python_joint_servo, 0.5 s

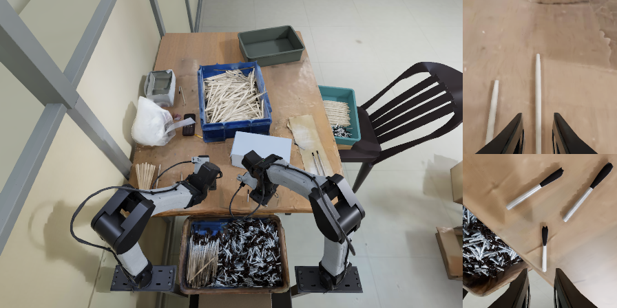R joints 37 110 75 -56 0 -16, 272 -105 46, -2 -1 -100, 80 -60 -1, 23. L joints -37 101 49 1 -27 -31, 369 124 54, 71 2 -71, 5 -100 2, 25. Camera -98 -2 952, 54 2 -84, 1 -100 -2
right.servo_j([0.645, 1.915, 1.311, -0.985, -0.001, -0.287])
right.gripper.move(0.023)
left.servo_j([-0.648, 1.766, 0.849, 0.013, -0.464, -0.546])
left.gripper.move(0.025)

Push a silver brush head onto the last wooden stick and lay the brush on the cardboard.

right.gripper.move(0.024)
left.servo_j([-0.649, 1.782, 0.849, -0.007, -0.462, -0.535])
left.gripper.move(0.026)
